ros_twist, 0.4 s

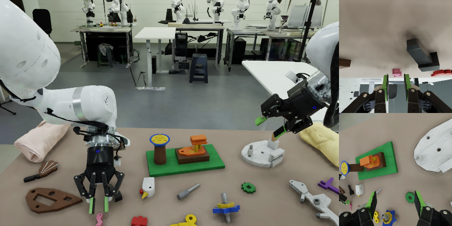R 512 -267 181, 30 52 -80, 2 -84 -54, 70. L 329 207 26, -70 -10 -70, 13 -99 1, 31. Camera -112 2 541, 89 4 -45, 4 -100 0

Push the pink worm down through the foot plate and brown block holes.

right_twist: {linear: {x: 0.000, y: 0.000, z: 0.000}, angular: {x: 0.00, y: 0.00, z: 0.00}}
right_gripper: {position: 0.070}
left_twist: {linear: {x: -0.019, y: -0.003, z: -0.021}, angular: {x: 0.00, y: 0.00, z: 0.00}}
left_gripper: {position: 0.031}
